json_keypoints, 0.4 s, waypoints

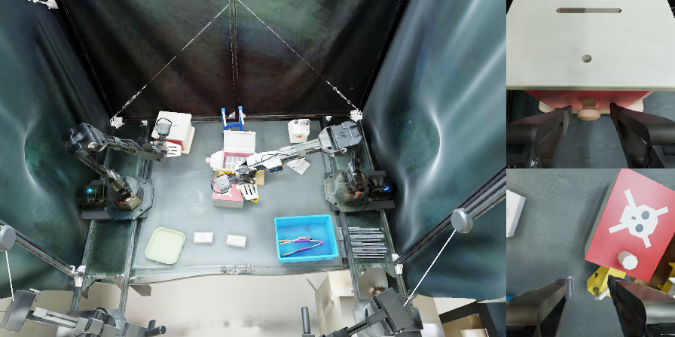R -54 -21 137, 2 15 -99, 97 25 6, 33. L 237 307 48, 69 -10 -72, -15 -99 0, 42. Camera -690 -14 1340, 53 -3 -85, -4 -100 1
{"right": {"points": [-57.1, -39.0, 255.2, -79.7, -27.5, 134.9, -28.6, -14.5, 138.2]}, "left": {"points": [154.8, 318.9, 134.2, 232.8, 276.0, 47.9, 242.1, 337.5, 48.1]}}

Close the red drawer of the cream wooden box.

{"right": {"points": [0.9, -36.5, 268.4, -23.6, -15.1, 150.0, 28.2, -17.6, 150.2]}, "left": {"points": [158.2, 318.6, 136.7, 237.8, 276.0, 51.7, 246.7, 337.4, 52.0]}}
